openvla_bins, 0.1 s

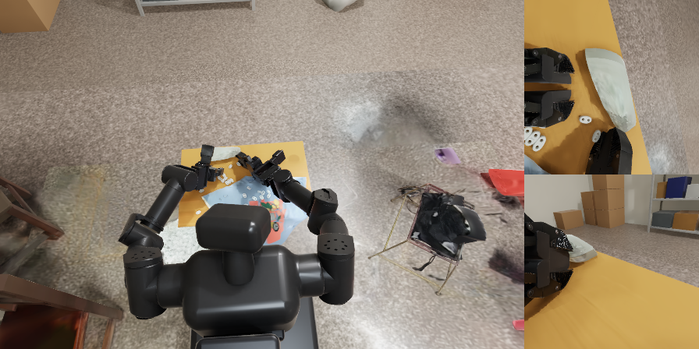R -107 -79 1517, -57 -34 75, 33 73 59, 0. L -214 -24 1496, 15 -14 98, 97 20 -12, 10. Camera 1318, -1 -48 -88

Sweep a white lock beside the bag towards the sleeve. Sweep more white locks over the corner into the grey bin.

119 133 126 128 130 131 0 121 135 124 129 128 129 29
